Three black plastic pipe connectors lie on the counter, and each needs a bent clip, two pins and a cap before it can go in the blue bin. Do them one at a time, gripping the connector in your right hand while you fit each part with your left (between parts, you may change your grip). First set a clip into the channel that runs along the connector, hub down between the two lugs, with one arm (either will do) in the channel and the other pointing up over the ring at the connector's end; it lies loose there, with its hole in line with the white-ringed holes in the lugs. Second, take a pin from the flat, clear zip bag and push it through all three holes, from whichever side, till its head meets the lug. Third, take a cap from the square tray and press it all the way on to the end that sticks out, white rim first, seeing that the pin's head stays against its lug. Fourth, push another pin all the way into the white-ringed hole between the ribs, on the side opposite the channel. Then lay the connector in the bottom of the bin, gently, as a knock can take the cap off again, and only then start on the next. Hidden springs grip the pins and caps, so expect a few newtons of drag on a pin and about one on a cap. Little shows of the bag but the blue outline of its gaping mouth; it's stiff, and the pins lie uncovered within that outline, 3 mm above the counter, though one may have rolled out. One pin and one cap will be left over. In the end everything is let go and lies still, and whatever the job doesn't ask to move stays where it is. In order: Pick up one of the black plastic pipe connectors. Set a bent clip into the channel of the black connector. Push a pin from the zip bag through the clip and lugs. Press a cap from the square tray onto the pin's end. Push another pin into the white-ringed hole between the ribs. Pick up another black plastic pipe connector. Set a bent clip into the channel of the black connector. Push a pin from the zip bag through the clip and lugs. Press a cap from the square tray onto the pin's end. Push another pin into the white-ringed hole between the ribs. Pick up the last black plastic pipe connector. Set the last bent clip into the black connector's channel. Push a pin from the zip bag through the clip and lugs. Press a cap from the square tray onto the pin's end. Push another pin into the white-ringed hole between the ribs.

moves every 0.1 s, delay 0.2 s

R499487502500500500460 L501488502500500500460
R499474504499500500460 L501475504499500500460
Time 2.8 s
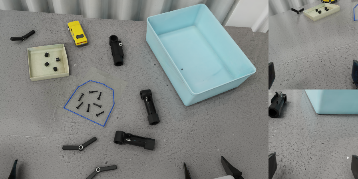C559 R567669297487536592597487519100 L431665295506529596596525486100

R495452512496497497472 L505454513497503502460
R492430521496495495491 L509433520495505503461
R484434530491488491500 L519434530489511508474
R477448535485482487500 L528443536483517512490
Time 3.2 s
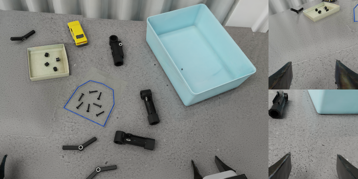C559 R566663298486543589597488521059 L431659297506533594595527484046

R470472530482474486500 L535467533479523515500
R464487524481469488500 L539484528478526516500
R459497515483465492500 L544498517478530514500
R458501509485463494500 L546503509479531512500
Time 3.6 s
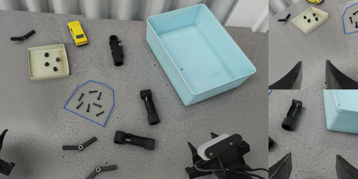C559 R558650306476562575587480544058 L439645307516553583586534462028

R456503504488461498500 L547507501480534510500
R453503502490459502500 L548508497481535508500
R454504501493461507500 L549511492481536505500
R456506500494463510500 L549513489481537503500
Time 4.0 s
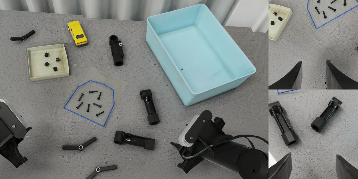C559 R547653309457577547561485578058 L451649312529576558561532428028

R463511498495470511500 L546515486482535501500
R468513497496476511500 L543516484482533499500
R476512494496484509500 L535519483484527498500
R481509492496489508500 L530520482485523497500
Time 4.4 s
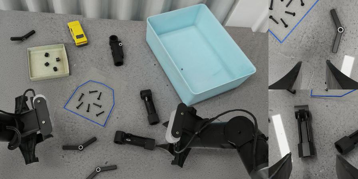C559 R537660311442578522530495595058 L464657311539588527528517405028

R486502491497494507500 L522515483488516497500
R489495491498496507500 L517509483490511496500
R490491491498497507500 L513499484493507495500
R490489490498497507500 L511492485494504495500
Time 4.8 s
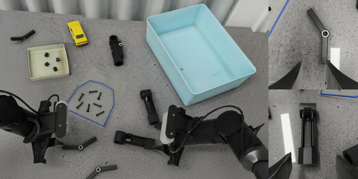C559 R534666312439578515521497598058 L470668310540591507507505400028

R490489490497498507500 L510489485495503495500
R490489490497498507500 L510488486495502495500
R490489490497498507500 L510488486496502495500
R490489490497498507500 L510488486496502495500
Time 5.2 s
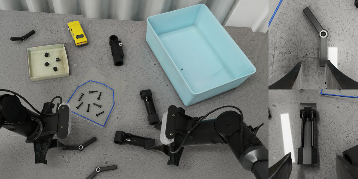C559 R534667312439578515520497598058 L470670310541591505505503400028

R490489490497498507500 L510488486496502495500
R490489490497498507500 L509488485495502495500
R491490490498498506500 L509488485495502495500
R494492492498498504500 L507489487496502496500
R497495494 L506489487496503497500
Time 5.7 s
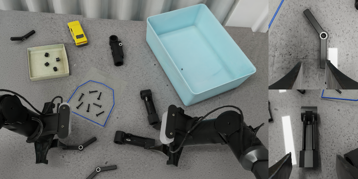C559 R532666311436576514520499598058 L471669310541591505505503400028

R498496496 L506489487496503497500
R498496496 L506489487496503497500
R498496496 L506489488497502497500
R498496496 L506489489497502497500
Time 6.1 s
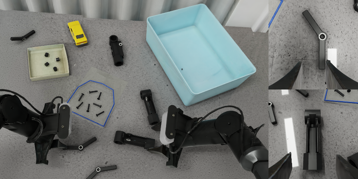C559 R532665310435575512519501598058 L471669310542591504505502400028

R498496496 L505490491498502497500
R498496496 L505490492498501497500
R498496497 L505490492498501497500
R499497498 L504490492498501497500
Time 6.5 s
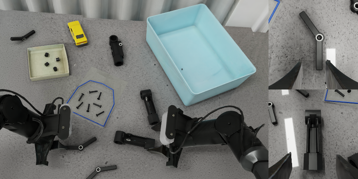C559 R532665310435575512519501598058 L472669309542591503504501400028

L504490492498501497500
L504490492498501497500
L504490492498501497500
L504490492498501497500
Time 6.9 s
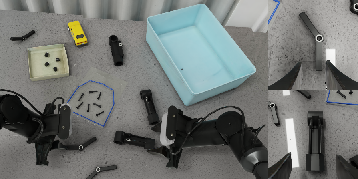C559 R531664309434575512518501598058 L472669309542591503504501400028

L503492494
L502494496
L502494496
L502494496
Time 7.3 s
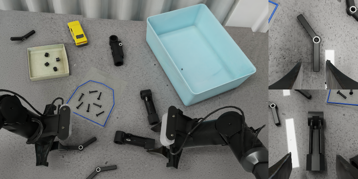C559 R531664309434575511518501598058 L472668308543590502504500400028

R499505501 L503499496
R498510501 L504504496
R497517501 L506510496
R497523502 L507517495
R497526502 L507518496
R497526502 L506518497
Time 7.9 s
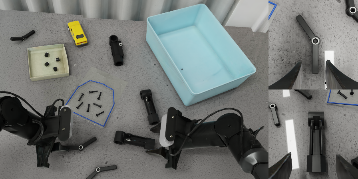C559 R531666309434574512519501598058 L473670307544590502504500400028

R496523502 L505513497
R496521501 L504510497
R496517500 L503506497
R497514499 L502503496
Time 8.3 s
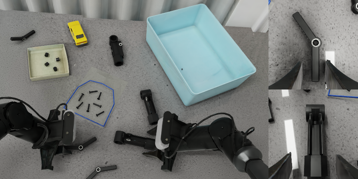C559 R529672310434574513519501598058 L474675307544590502504500400028

R499510499 L502502496
R500508498 L502501496
R500506497 L502501496
R500506497 L502501495
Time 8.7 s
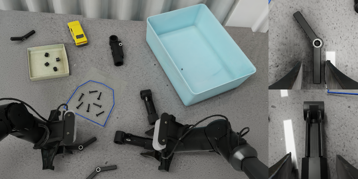C559 R529675310434574513520500598058 L474676308544590503505501400028

R500506497 L502501496
R500506497 L502501496
R500506497 L502501496
R500506497 L502501496
R500505498 L502501496
R500503499 L501501496
R500502499 L500501497
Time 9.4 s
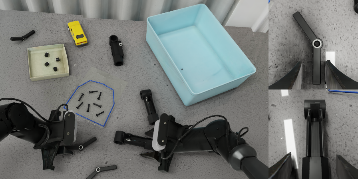C559 R528676310434574513519501598058 L475676307544590502504500400028

L500500497
L500500498
L500500498
L500500498
L500500498
L500500497
L500500498
L500500498
L500500498
L500500498
L500500498
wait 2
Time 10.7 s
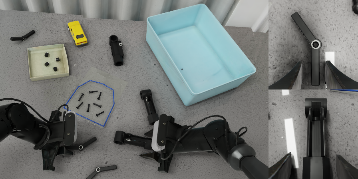C559 R528676310434574512519501598058 L475676307545589502504500400028

hold
hold
hold
R500500500501500500460 L500500500501500500472
R500500500501500500460 L500500500501500500472
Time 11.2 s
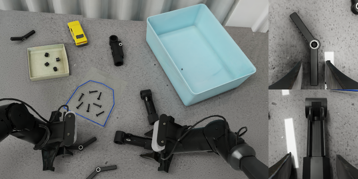C559 R528676310434574512519501598058 L475676307545589501504499400028

R500500500500500500460 L500500500501500500487
R500499500500500500471 L500500500501500500493
R500499500500500500471 L500500500501500500493
R500499501500500500471 L500500501501500500493
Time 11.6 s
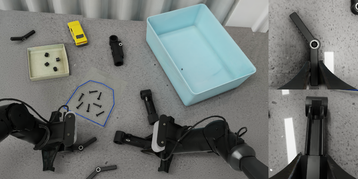C559 R529677310434575512518500598030 L475676306545589501504499400009

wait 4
L498488506503500501493
L497476512506499501493
L488464533516497506493
L480456551525494509493
L473453565532491512493
L470451572535490513493
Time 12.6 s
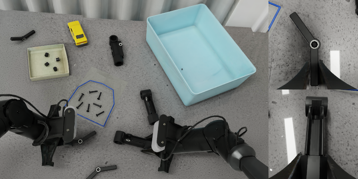C559 R529677310435575512518500598030 L474670311542590509503508400009

L470445575539489512493
L471439576541490511493
L475431573543492509493
L479422571545494508493
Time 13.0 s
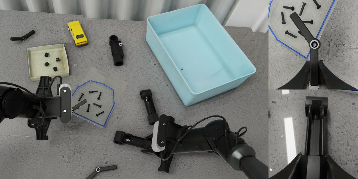C559 R529677310435575512518500598030 L466659330527588539506539408009

L485414565546497507493
L489408560547500507493
L496403552548503506493
L502399546549506506493
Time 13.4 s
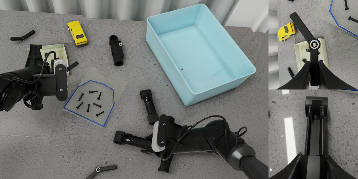C559 R529677310435575512518500598030 L460641349517569571503572430009

R498486501 L512394535549510506493
R497472503501500502490 L520390525550514507493
R498449504504500501490 L529391511549519508493
R499430504507501500490 L536393500548522509493
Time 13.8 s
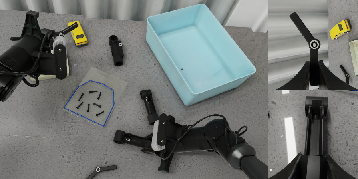C559 R529675310435575512518501598030 L461619363518537591492593464009

R501420509513505497490 L543402486545526511493
R502417515518508495490 L548410476543529512493
R501419526521514494490 L552426464538532515493
R499419535521519495490 L554439456534533517493
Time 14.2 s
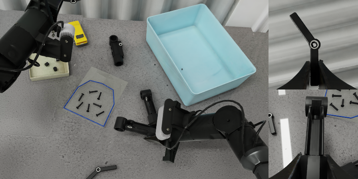C559 R528655313436575518519492598030 L472595366535501594478597508009

R497419542521524499490 L551459451528533520493
R495416548523528504490 L548474448524533522493
R491423550522527508490 L540493452517530523493
R487431551521525510490 L532506457513527523493
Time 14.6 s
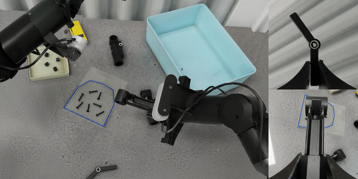C559 R527632320447576538531475592030 L490582356567484572469582547009

R483452550517521510490 L518516477507517516493
R481465548514518509490 L508521496503508508493
R483477540513513508490 L500516507
R486481533512509506490 L497512511
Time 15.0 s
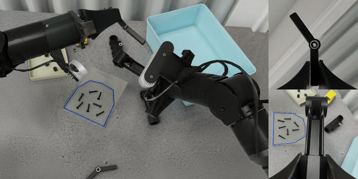C559 R523620332457571555552469580030 L502588344589497546468568566009

R491476524514504506490 L495499507501498496493
R494470519515502506490 L494489503501498495493
R496466516517501506490 L494483501501498495493
R496465515517501506490 L494482500501498495493
